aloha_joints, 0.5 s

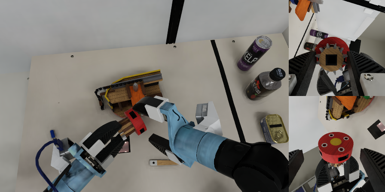R joints 33 58 -52 22 38 77, 239 -58 256, 51 61 -60, -56 -29 -78, 92. L joints -55 66 -18 -11 -38 -97, 234 13 224, 68 -73 -8, 23 11 97, 48. Camera 121 -39 710, 38 -4 -92, -11 -99 0
[-0.967, 1.150, -0.320, -0.183, -0.663, -1.690, 0.50, 0.577, 1.021, -0.912, 0.379, 0.665, 1.338, 0.97]

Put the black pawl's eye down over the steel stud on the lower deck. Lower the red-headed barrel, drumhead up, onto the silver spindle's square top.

[-0.967, 1.150, -0.320, -0.183, -0.663, -1.690, 0.04, 0.616, 1.119, -0.876, 0.399, 0.534, 1.320, 0.98]
